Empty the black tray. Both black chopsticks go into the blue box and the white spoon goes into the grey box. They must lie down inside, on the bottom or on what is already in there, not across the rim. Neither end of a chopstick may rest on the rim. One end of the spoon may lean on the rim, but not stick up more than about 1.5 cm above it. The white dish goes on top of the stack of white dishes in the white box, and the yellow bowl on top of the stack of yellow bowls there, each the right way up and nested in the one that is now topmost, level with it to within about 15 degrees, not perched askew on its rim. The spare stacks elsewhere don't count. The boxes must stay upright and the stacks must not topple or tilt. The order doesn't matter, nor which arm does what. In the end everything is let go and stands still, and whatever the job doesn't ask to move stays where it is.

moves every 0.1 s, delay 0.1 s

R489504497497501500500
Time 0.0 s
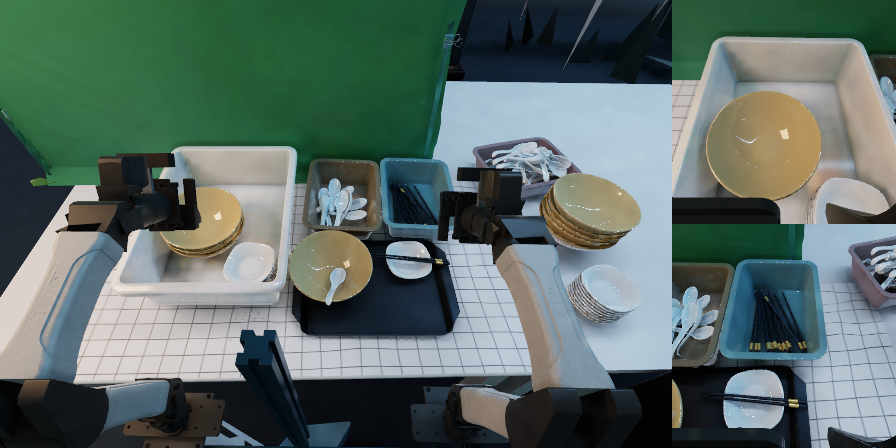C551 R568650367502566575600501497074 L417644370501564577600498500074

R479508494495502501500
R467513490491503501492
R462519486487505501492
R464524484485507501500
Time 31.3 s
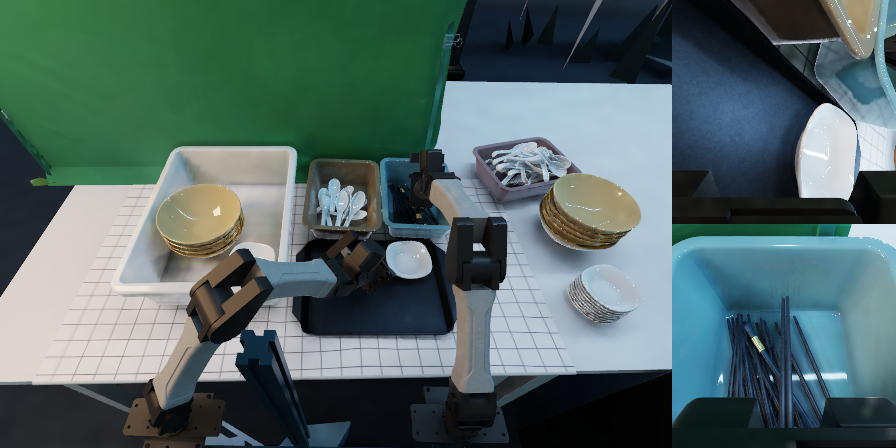C551 R565699429504575565600500494011 L540702368549565558565428525037

R499503504505500500490 L510500521504500498500
R499500503504500500490 L505501516503500499500
R499498502503500500490 L500501513503500500492
R499499500 L500502512502500500492
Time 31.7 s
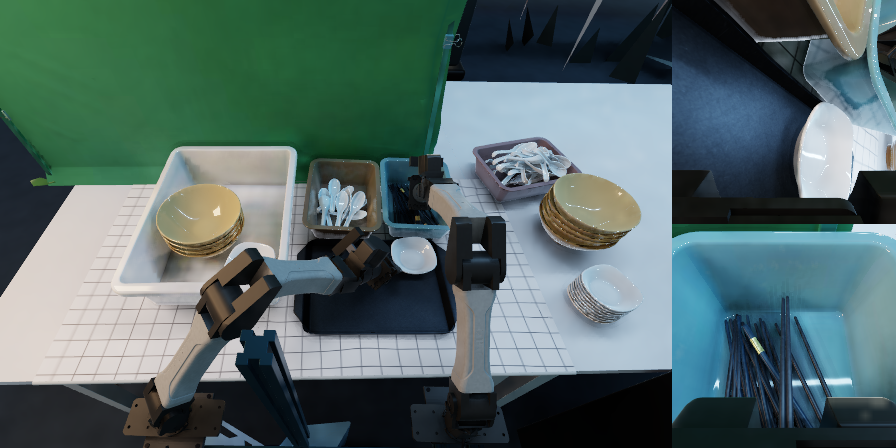C551 R564701431504573568600500494011 L544702371551563559563426524033

R499501498 L499502512502500500489
R499502496 L500498513
R499503496500500500517 L499499512503499500489
R499502496500500500517 L500496512503499500500
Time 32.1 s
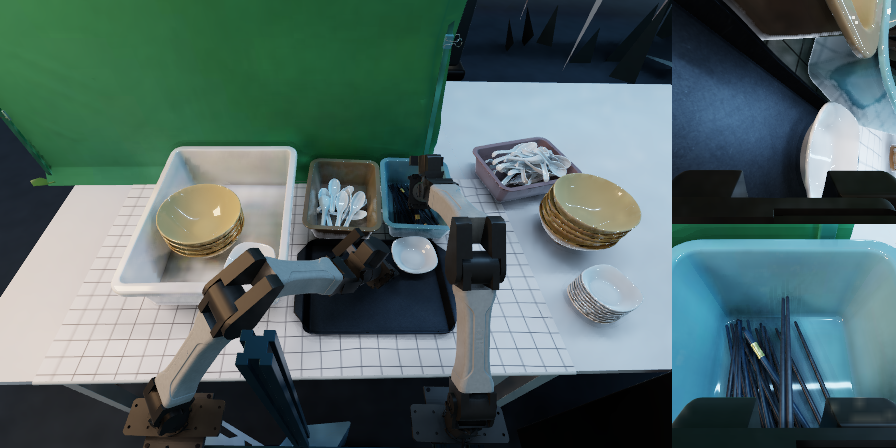C551 R564701431504573569600500494011 L544704371551563558564427524020

R499501496500500500517 L499497511
R499499496 L499495511503499500500
R500497498 L499495511503499500500
R500493500 L499495511503499500500
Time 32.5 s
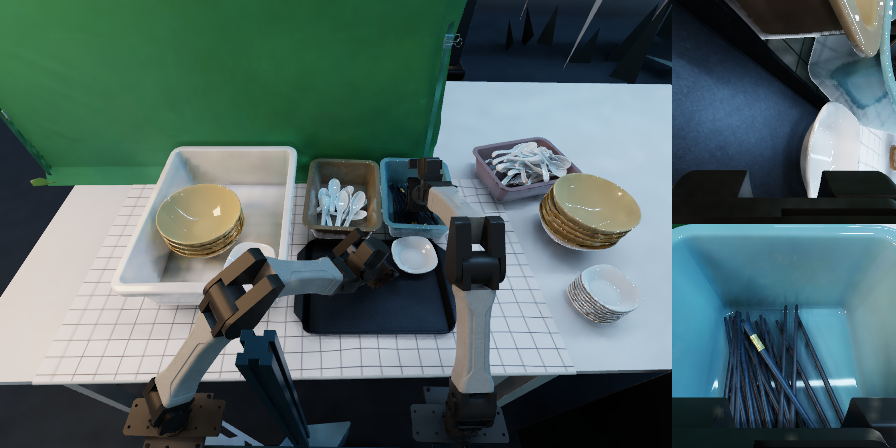C551 R564703430504574568600500494028 L544704371551563558564427524014

R501492501 L499495511
R501478498 L499495509502499500485
R501466495 L499495506502499500485
R502457490 L500496502
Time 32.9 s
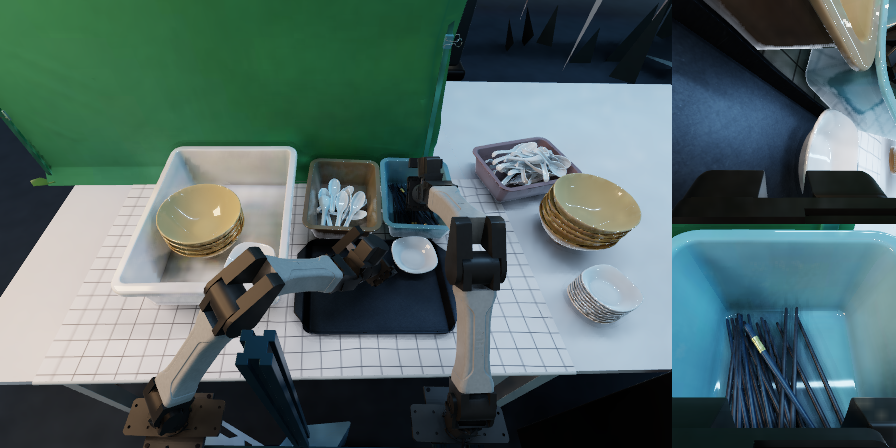C551 R564699430504572569600500494028 L543704374551563559564427523000

R504452487 L501497500
R505456487 L501497499
R512457480499500500505 L498485490
R519459472497500500505 L494473481
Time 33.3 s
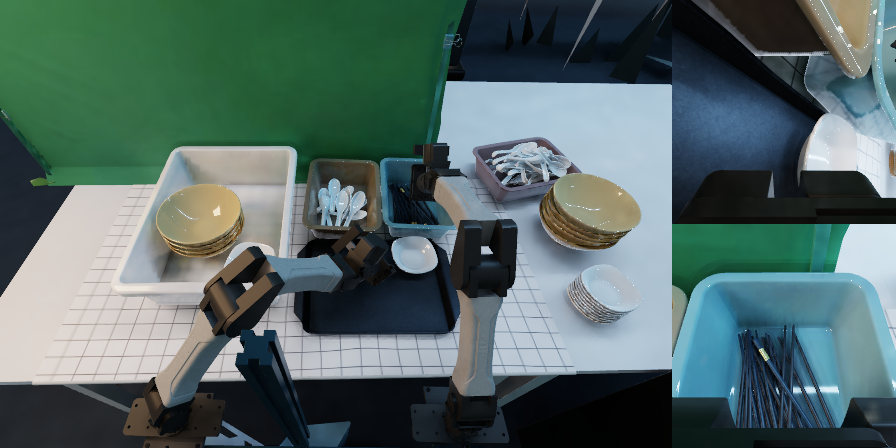C551 R564684427504570571600501494029 L543704374550562560564427523000

R526462464496500500508 L481457476
R533466459495500500505 L471441473500501500500
R529481463494499500507 L470435477500502499500
R521493470493498500500 L471439483
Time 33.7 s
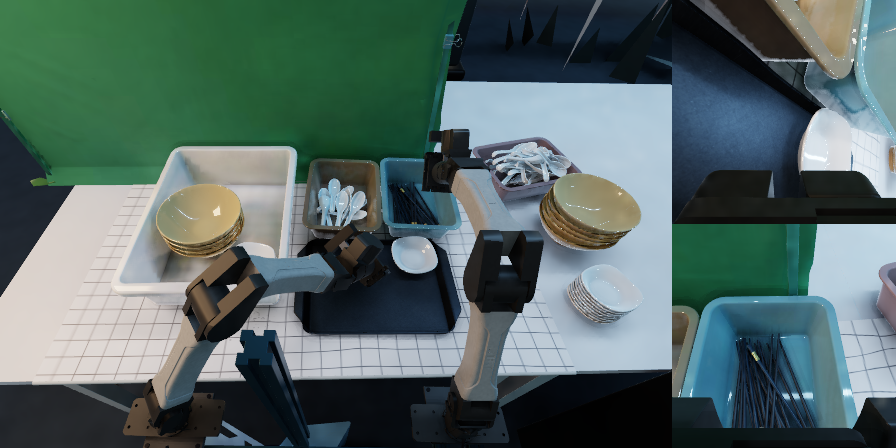C551 R573667418506567574600500492038 L536692369549563560565427523000

R512502476492497501500 L469454483499503501500
R506510482491497501500 L472479484497503503500
R502512486492497501500 L469485484496503505500
R500511490494498501500 L467482482495504505500
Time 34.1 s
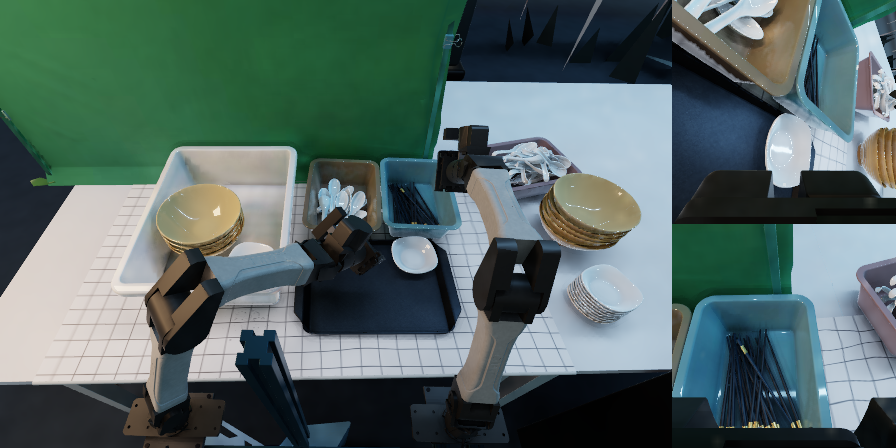C551 R576664414506569572600500492040 L530678368550561562564426521000

R500510492495498501500 L464473480496504504500
R500509493495498501500 L471471482497504502500
R500507494496498501500 L469471484498504501500
R501506495496499501500 L466476483497504502500
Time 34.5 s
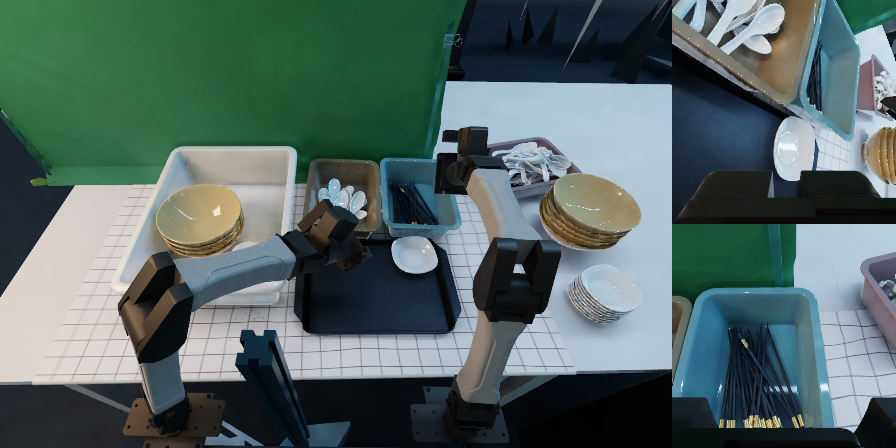C551 R575666413504571571600500494040 L522669366550562561566428520000

R501504497 L460479482496504503500
R502503499 L466484483496504503500
R501501501 L464486484497505502500
R501500502 L461490483497505503500
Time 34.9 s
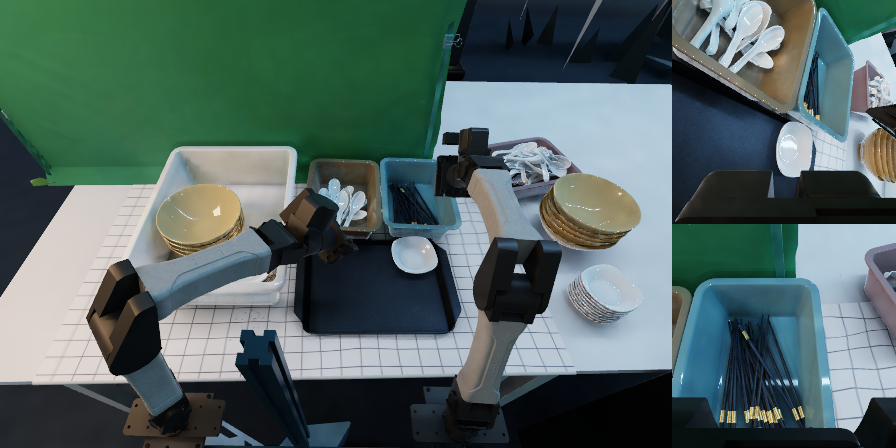C551 R576667411504573568600501494040 L512661365549563560567429520000

R500500503 L455492483496505503500
R500499503 L464492485496505502500
R500500503 L464494486497505501500
R500500503 L462498485497506502500
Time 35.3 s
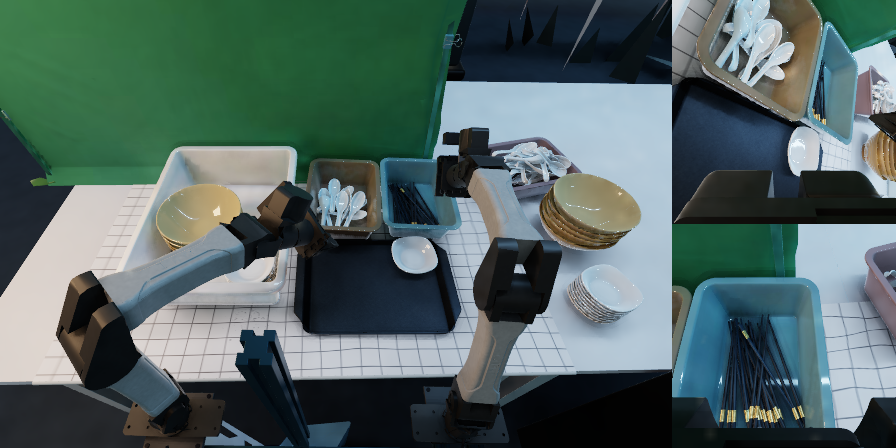C551 R576666411504572569600501494040 L500657365548565559569430520000

R500502502 L455502485496506502500
R500503502 L463501486497505502500
R500503501 L465500486497506501500
R500503501 L464501485497507501500
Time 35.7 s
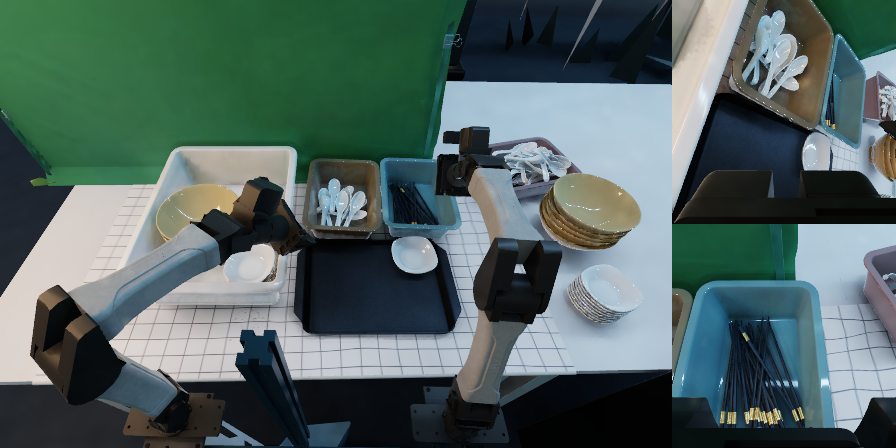C551 R576666411504572569600501494040 L486657365547567558571433520000

R500503501 L459503484497507501500
R500503501 L465504485497506501500
R500503501 L467503484498507500500
L467502484498508500500
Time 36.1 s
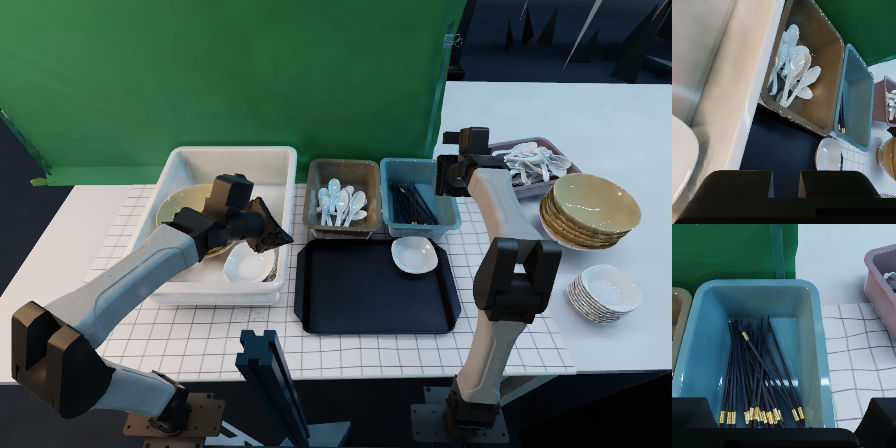C551 R576667411504573569600501494040 L473657366547568557573434519000

L462503484497508500500
L469502486498506500500
L470502484498507500500
L469502483498508500500
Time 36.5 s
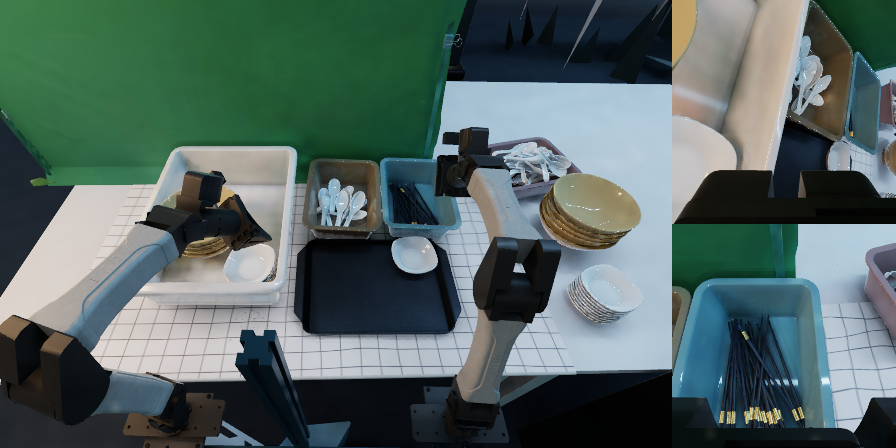C551 R576667412504573569600501494040 L462657367546569556574435519000

L463502483497508500500
L470502485498506500500
L473501485498507500500
L474499486499508499500
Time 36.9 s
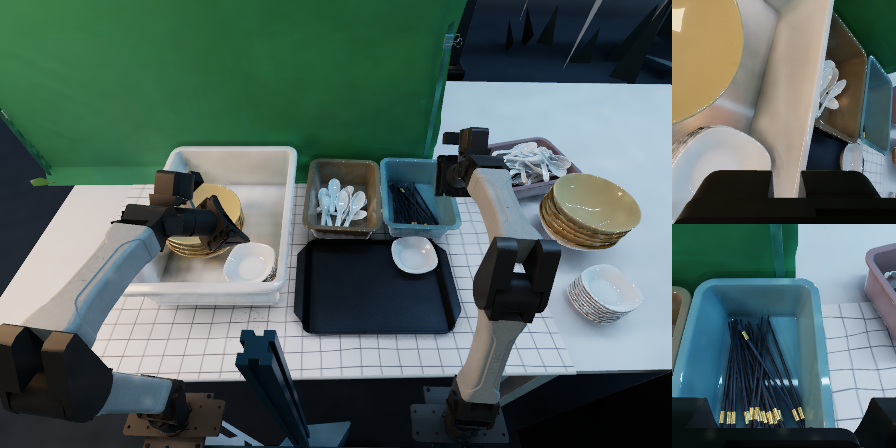C551 R576667412504573569600501494040 L449659367545571554575437520000

L472498487500508498500
L472497490500506499500
L487496491501507498500
L495501491500507498500
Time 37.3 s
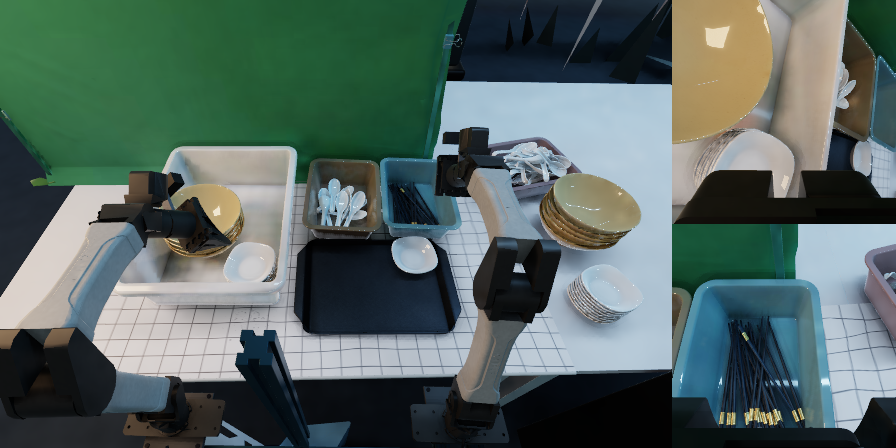C551 R576667412504572569600501494040 L438659366545572552576438519000

L497505491500506498500
L495507492500505498500
L494509492499504498500
L496511491498503497500
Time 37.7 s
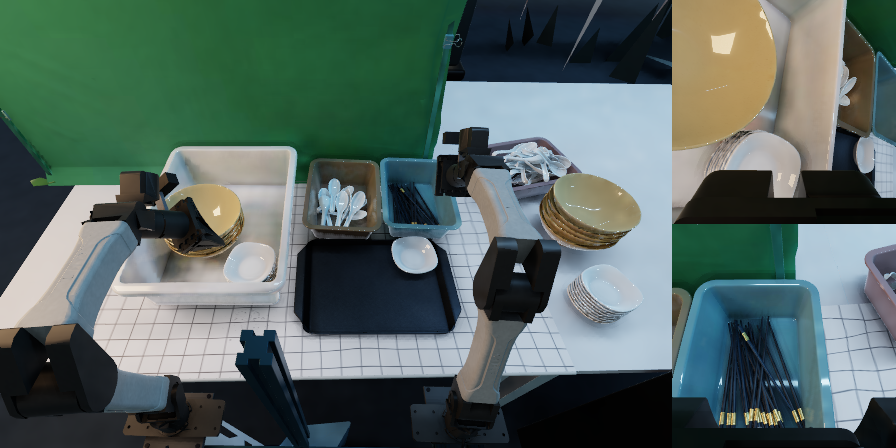C551 R576667412504572569600501494040 L435660365547571553577438515000

L498512491497503497500
L499512490497503497500
L499511491498503497500
L499511491498503497500
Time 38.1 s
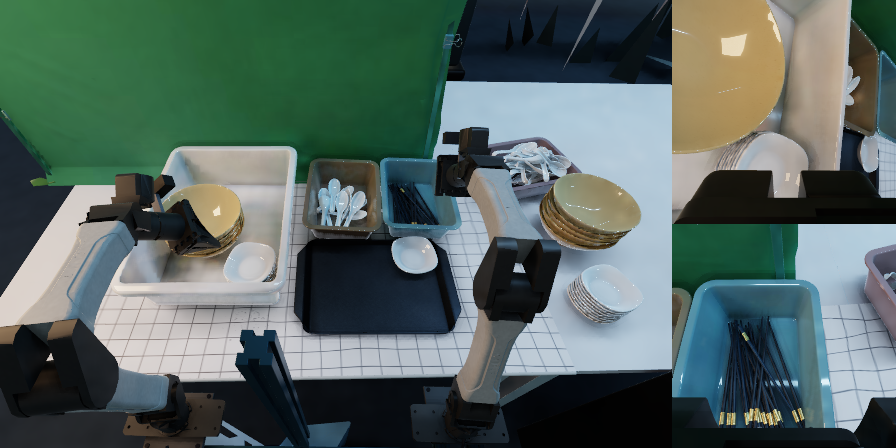C551 R576667412504572569600501494040 L433662365547572552578439514000

L501509492498502497500
L503506493498502497500
L505505493498502497500
L505504493498502497500
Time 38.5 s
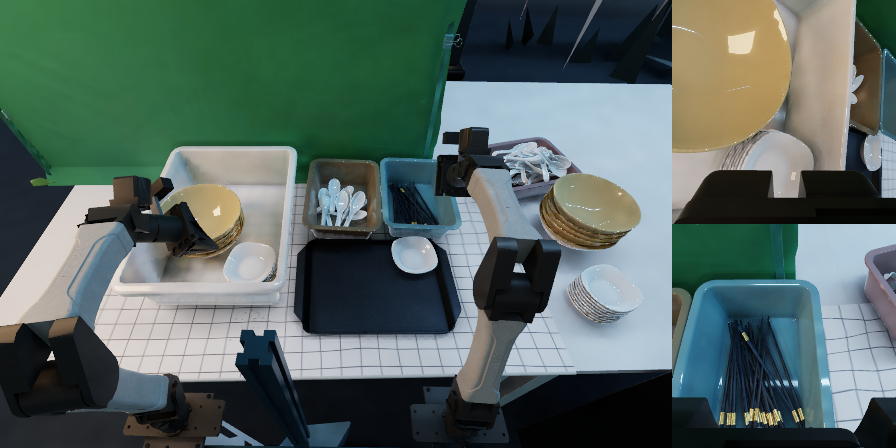C551 R576667412504572569600501494040 L432663365547572551578439514000

L505505493498502497500
L505504493498502497500
L504504494498501497500
L503502496
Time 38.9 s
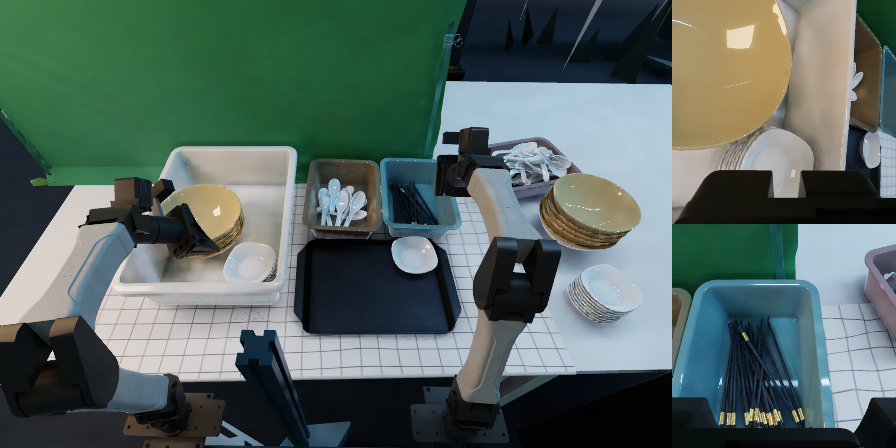C551 R576667412504572569600501494040 L433664364549572550577438514000

L502500498
hold
hold
hold
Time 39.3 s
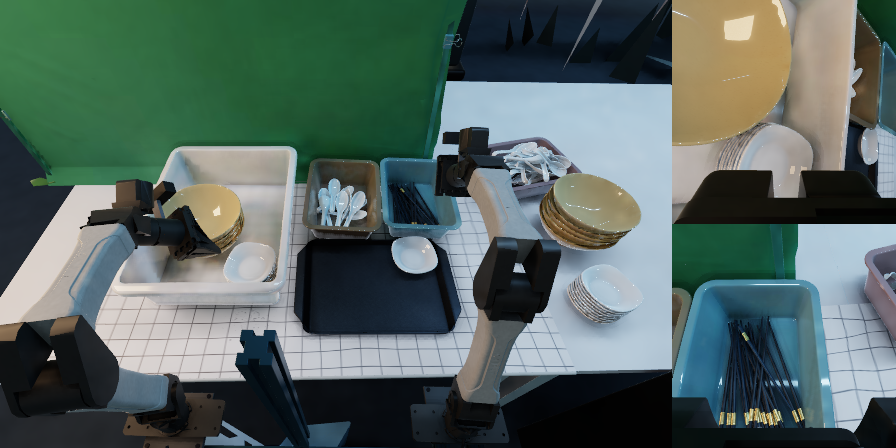C551 R576667412504572569600501494040 L434664363550572549576437514000

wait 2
L513497500501499500514
L527494501501499499508
L539493502501497499513
L544491505502496499500
L542491508502493500508
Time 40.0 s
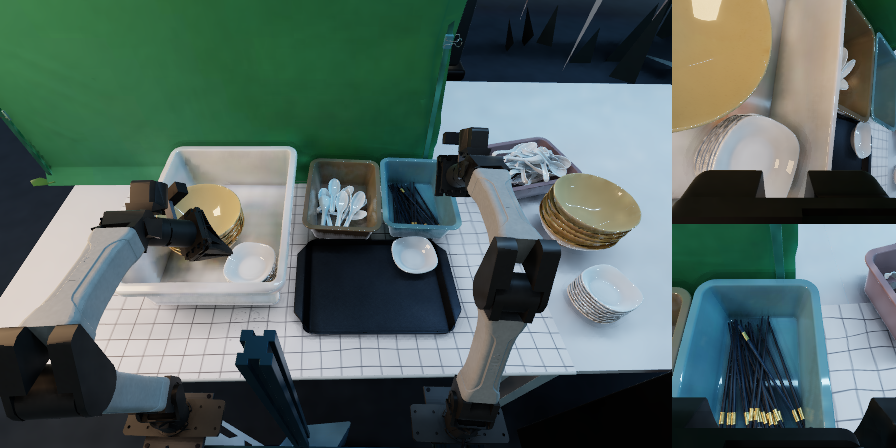C551 R576667412504572569600501494040 L445663361553571547575436513016

L540491510502492500506
L539491512503491500508
L539490512503491499505
L539489513503490499508
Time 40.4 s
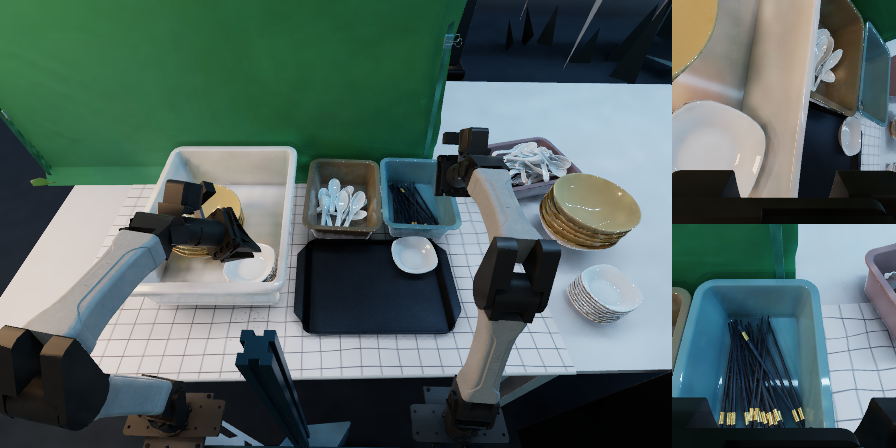C551 R576667412504572569600501494040 L459662360552571547575435514023

L540488514503490499508
L541488516504490499505
L543488518504491498506
L543489519504491498506
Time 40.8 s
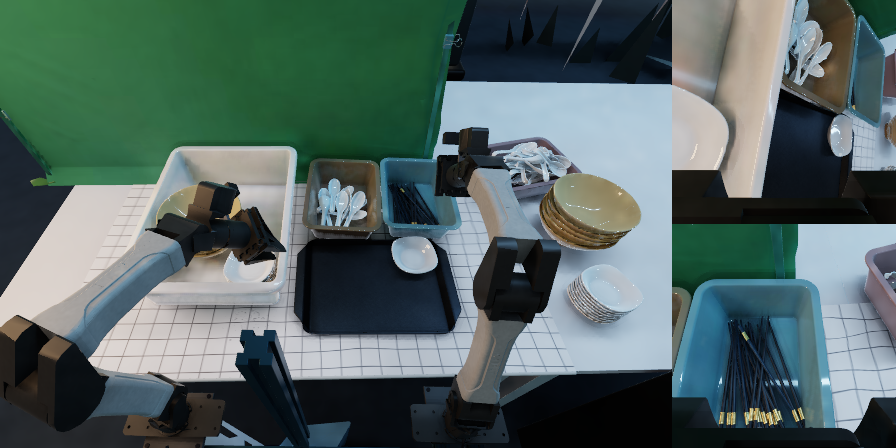C551 R576667412504572569600501494040 L475661360551571549574435517035

L544489518504491497505
L544495518505491497500
L544500517505491497500
L543504517505491497500
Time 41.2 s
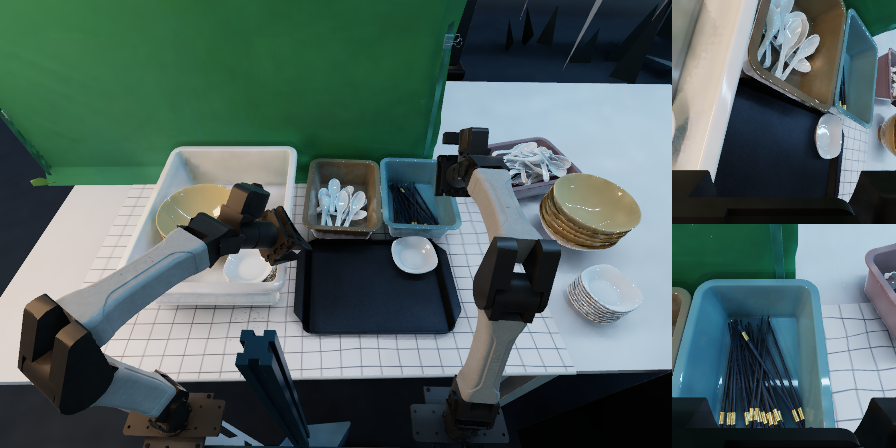C551 R576667412504572569600501494040 L487662360551570550573434518038

L543507518505491497500
L543508518505491496500
L544508518506492495500
L545508517506492495500
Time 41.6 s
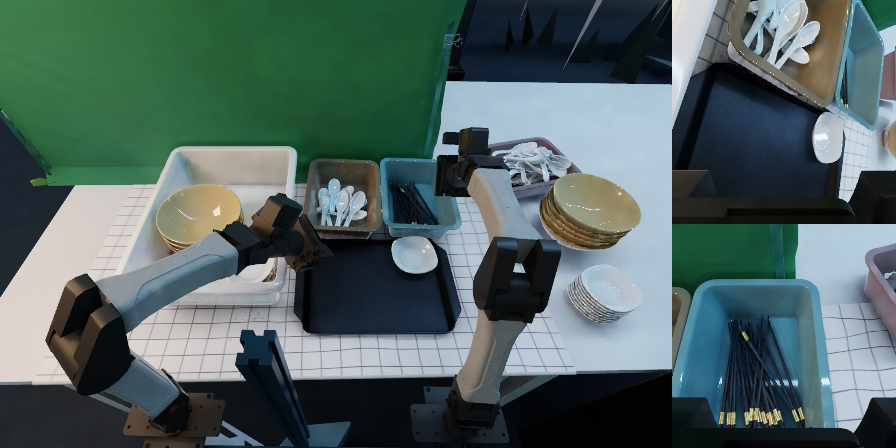C551 R576667412504572569600501494040 L499669360548571551573435521038

L546508517506493495500
L546507517506493494500
L547507517506493494500
L547508516506493494500
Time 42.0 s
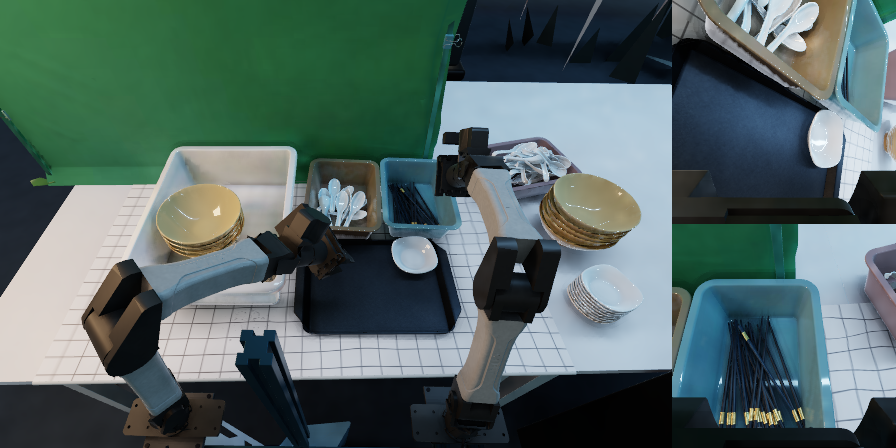C551 R576667412504572569600501494040 L511677361548570553571434523038

L547508515506493494500
L546508513506493494500
L541507513505493495500
L536504512505494495500
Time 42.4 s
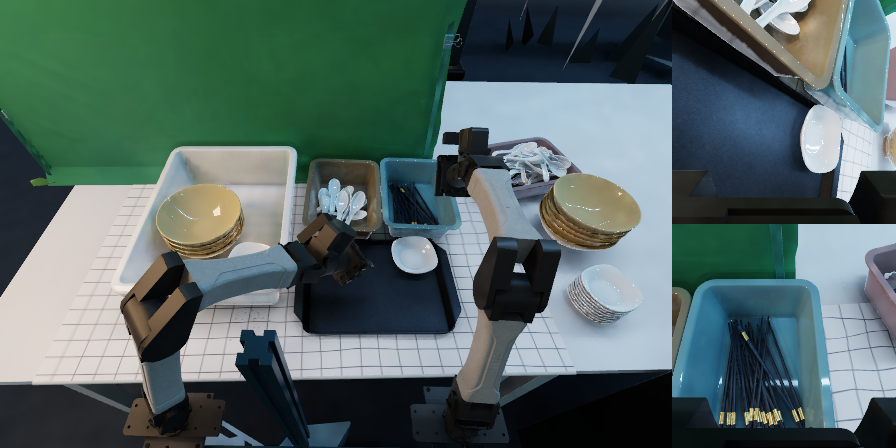C551 R576667412504572569600501494040 L525684362547568556569432524038

L531501512505494495500
L526500511504495496500
L523499510504496496500
L521499509504496496500
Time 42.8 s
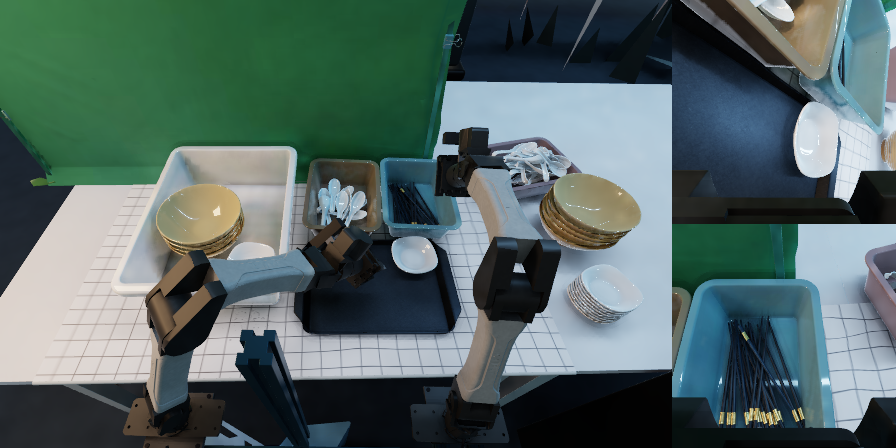C551 R576667412504572569600501494040 L530686363547566558568430525038

L518500507504497497500
L518500506503497497500
L518499506503497497500
L518499506503497497500
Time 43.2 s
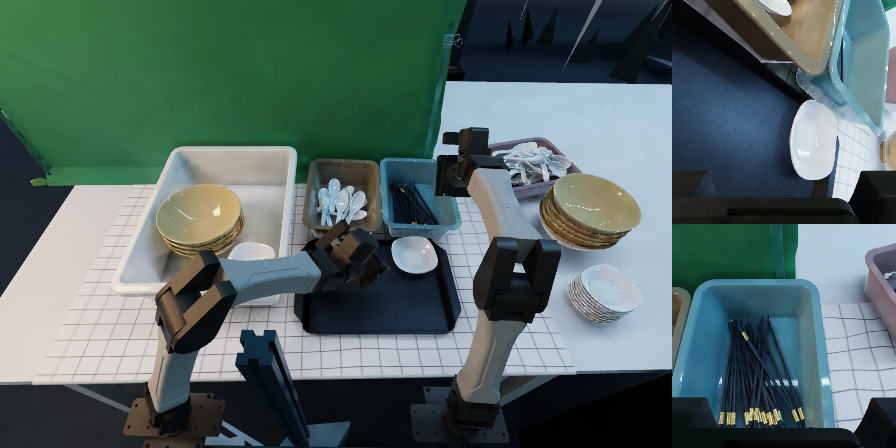C551 R576667412504572569600501494040 L533688363547566559567430525038

L517499506503497498500
L514498506503497498500
L511497505503498498500
L508497505503498498500
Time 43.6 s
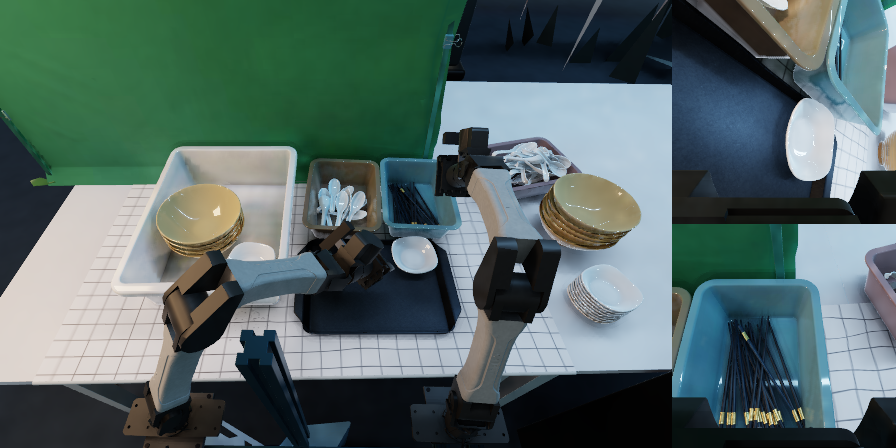C551 R576667412504572569600501494040 L535688364547565559566429525038

L508497505503498498500
L508498505503498499500
L507498504
L506498502
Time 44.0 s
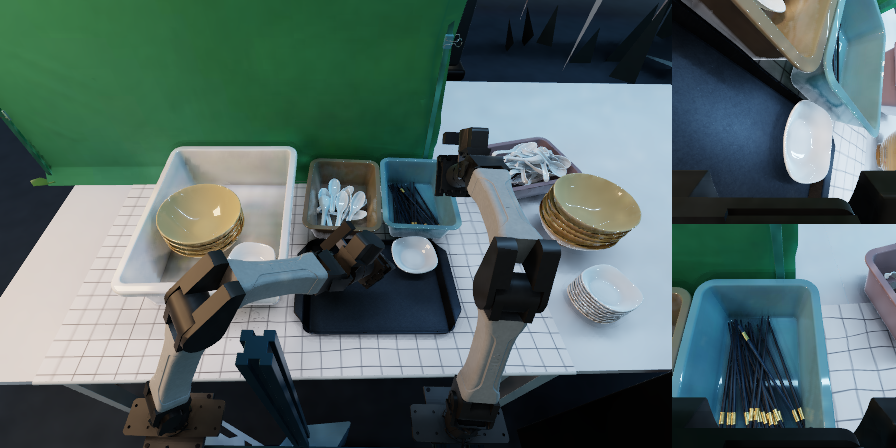C551 R576667412504572569600501494040 L537688365547564561565428525038

L503498501
hold
hold
hold
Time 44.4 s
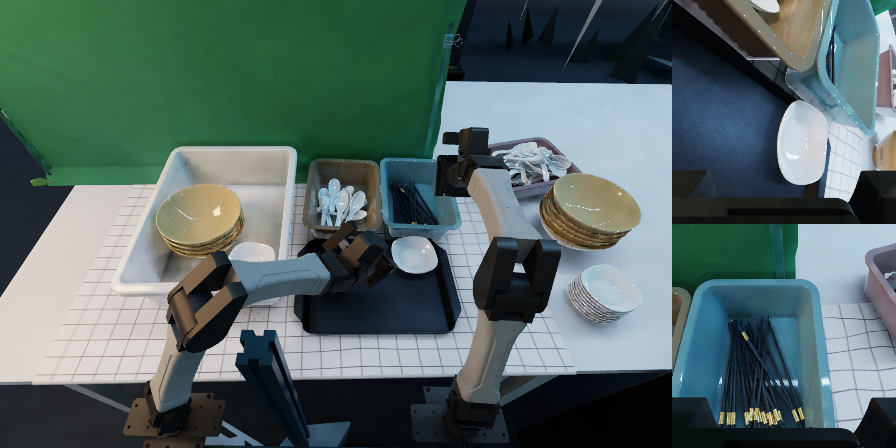C551 R576667412504572569600501494040 L537687365547563562565428524038

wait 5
L506511508499500499500
L513521517
L515523519499500498500
L514525518
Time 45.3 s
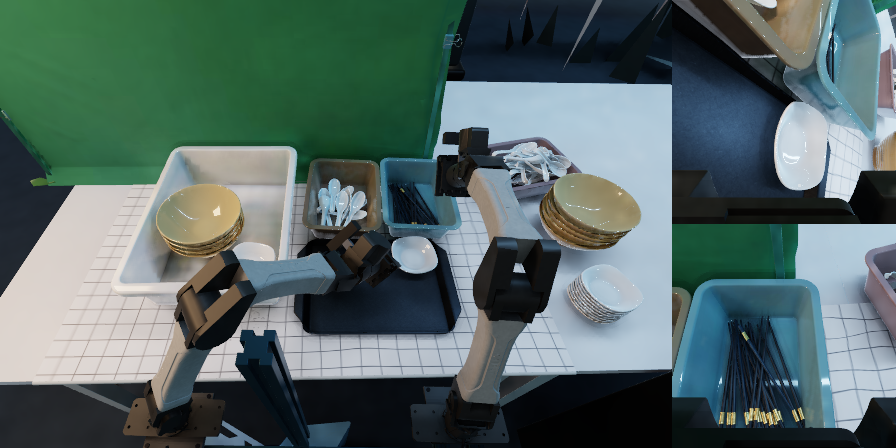C551 R576667412504572569600501494040 L542692368547563562565428524038

L511519519
L512510519500500496500
L510506517501500496500
L508505513500501497500
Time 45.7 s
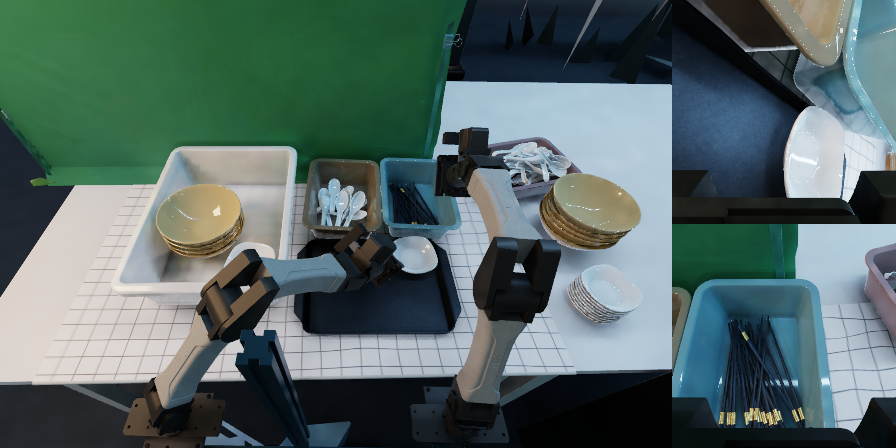C551 R576667412504572569600501494040 L545699373546563562564428525038

L507506511
L505504508
L503504507
L502505506
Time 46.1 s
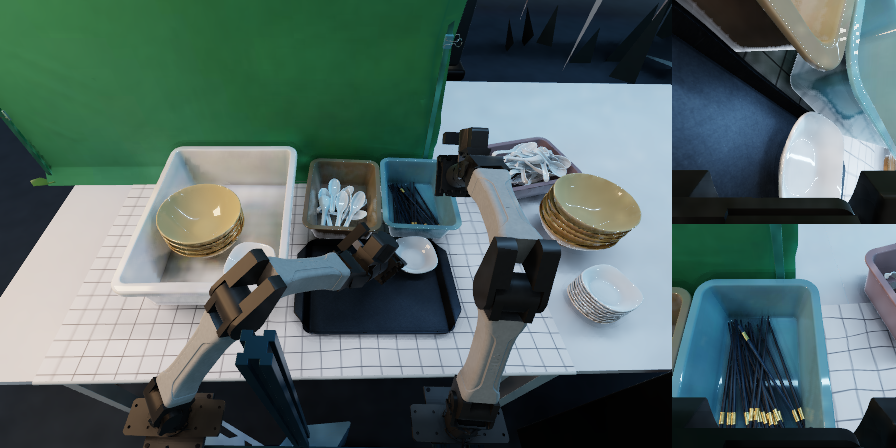C551 R576667412504572569600501494040 L547701375547562562563427525038

L503506507
L502507507
L502508508
L500506506
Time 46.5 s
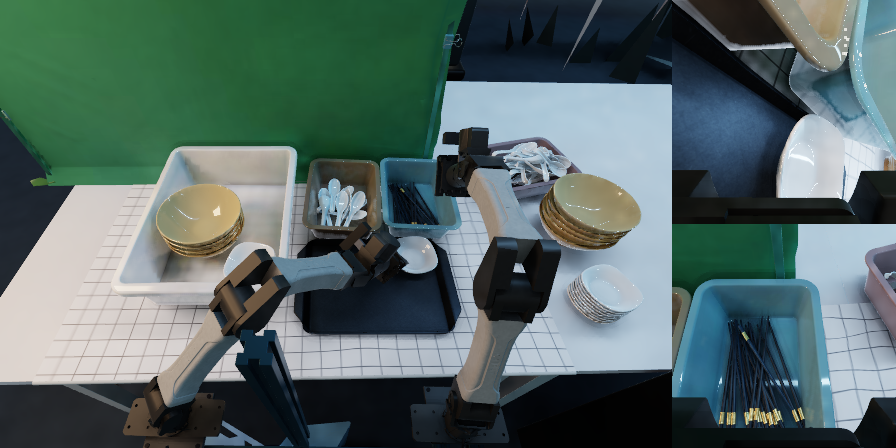C551 R576667412504572569600501494040 L549702377548562562563426525038

L499504504
L498505502
L498504502
L498504502
L497504501
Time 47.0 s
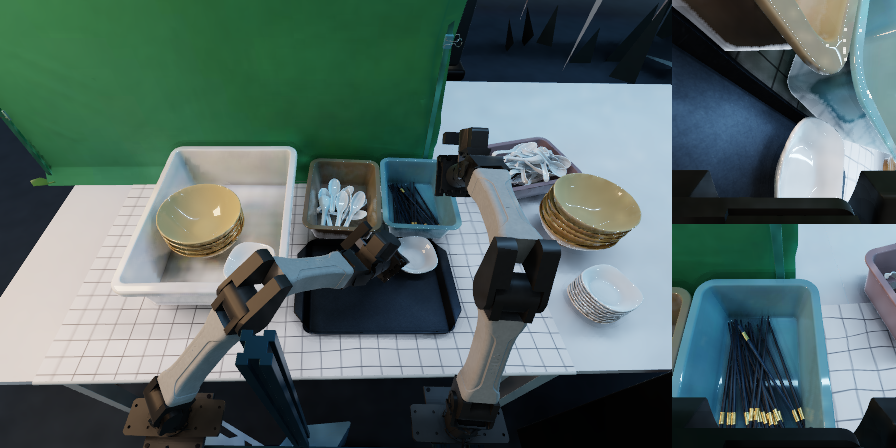C551 R576667412504572569600501494040 L549702378548562562562426525038

L497504501
L497504501
L498504500
L498504500
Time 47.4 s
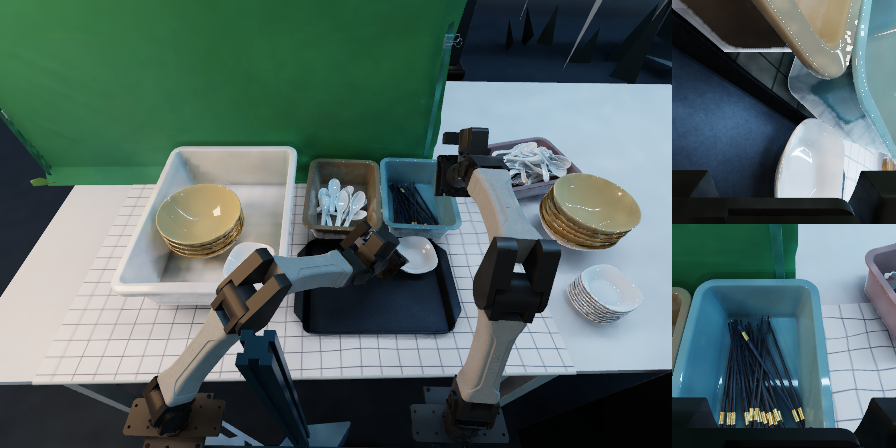C551 R576667412504572569600501494040 L549702378549562561562426525038

L498504500
L498504500
L498504500
L498504500
